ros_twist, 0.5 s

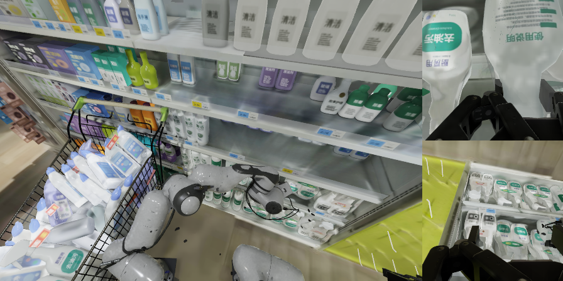R -16 -630 454, 40 -7 -91, 16 99 0, 89. L 480 -430 165, 76 -33 -57, 41 91 3, 48. Camera -88 -55 1134, 68 3 -73, 3 -100 -1

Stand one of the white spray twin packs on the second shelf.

right_twist: {linear: {x: 0.000, y: 0.000, z: 0.000}, angular: {x: 0.00, y: 0.00, z: 0.00}}
right_gripper: {position: 0.089}
left_twist: {linear: {x: -0.003, y: 0.000, z: -0.001}, angular: {x: 0.00, y: 0.00, z: 0.00}}
left_gripper: {position: 0.009}
